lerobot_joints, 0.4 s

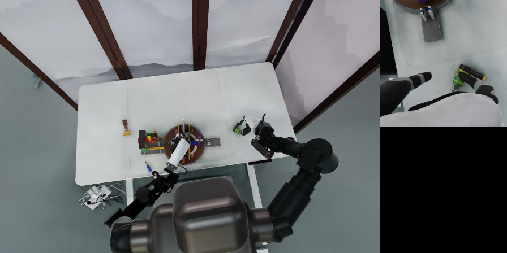R joints 95 -45 -34 96 -25 -18 -28, 439 -251 126, -5 49 -87, 97 -18 -15, 37, tips -31 127 185, -37 178 193, -34 130 137, -57 133 135, -75 133 133. L joints -11 6 -41 -93 -130 -11 15, 422 65 154, 87 22 -45, 30 -95 12, 27, tips 47 129 182, 54 171 190, 48 129 136, 70 130 131, 89 132 128. Camera 40 19 1244, 36 -2 -93, -8 -100 -2
{"right_j1.pos": 94.5, "right_j2.pos": -44.6, "right_j3.pos": -34.4, "right_j4.pos": 95.6, "right_j5.pos": -25.3, "right_j6.pos": -17.9, "right_j7.pos": -28.1, "right_grip.pos": 40, "right_thumb_x.pos": -31.4, "right_thumb_y.pos": 127.1, "right_thumb_z.pos": 185.1, "right_index_x.pos": -36.6, "right_index_y.pos": 178.5, "right_index_z.pos": 192.8, "right_middle_x.pos": -34.4, "right_middle_y.pos": 130.3, "right_middle_z.pos": 137.1, "right_ring_x.pos": -57.1, "right_ring_y.pos": 132.6, "right_ring_z.pos": 135.4, "right_little_x.pos": -75.4, "right_little_y.pos": 132.6, "right_little_z.pos": 133.3, "left_j1.pos": -11.5, "left_j2.pos": 6.0, "left_j3.pos": -41.2, "left_j4.pos": -92.9, "left_j5.pos": -129.9, "left_j6.pos": -11.2, "left_j7.pos": 15.4, "left_grip.pos": 29, "left_thumb_x.pos": 47.3, "left_thumb_y.pos": 128.5, "left_thumb_z.pos": 181.5, "left_index_x.pos": 54.0, "left_index_y.pos": 170.8, "left_index_z.pos": 189.7, "left_middle_x.pos": 47.9, "left_middle_y.pos": 129.1, "left_middle_z.pos": 135.6, "left_ring_x.pos": 69.6, "left_ring_y.pos": 130.2, "left_ring_z.pos": 131.1, "left_little_x.pos": 88.6, "left_little_y.pos": 132.1, "left_little_z.pos": 128.1}

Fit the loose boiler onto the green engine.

{"right_j1.pos": 92.3, "right_j2.pos": -41.6, "right_j3.pos": -36.8, "right_j4.pos": 93.8, "right_j5.pos": -20.0, "right_j6.pos": -25.2, "right_j7.pos": -26.7, "right_grip.pos": 46, "right_thumb_x.pos": -31.4, "right_thumb_y.pos": 127.3, "right_thumb_z.pos": 185.1, "right_index_x.pos": -36.6, "right_index_y.pos": 178.3, "right_index_z.pos": 192.8, "right_middle_x.pos": -34.4, "right_middle_y.pos": 130.3, "right_middle_z.pos": 137.1, "right_ring_x.pos": -57.1, "right_ring_y.pos": 132.6, "right_ring_z.pos": 135.4, "right_little_x.pos": -75.4, "right_little_y.pos": 132.6, "right_little_z.pos": 133.3, "left_j1.pos": -11.5, "left_j2.pos": 6.0, "left_j3.pos": -41.2, "left_j4.pos": -92.9, "left_j5.pos": -129.9, "left_j6.pos": -11.2, "left_j7.pos": 15.4, "left_grip.pos": 33, "left_thumb_x.pos": 47.3, "left_thumb_y.pos": 128.5, "left_thumb_z.pos": 181.5, "left_index_x.pos": 54.0, "left_index_y.pos": 170.5, "left_index_z.pos": 189.6, "left_middle_x.pos": 47.9, "left_middle_y.pos": 129.1, "left_middle_z.pos": 135.6, "left_ring_x.pos": 69.5, "left_ring_y.pos": 130.2, "left_ring_z.pos": 130.9, "left_little_x.pos": 88.6, "left_little_y.pos": 132.1, "left_little_z.pos": 128.1}
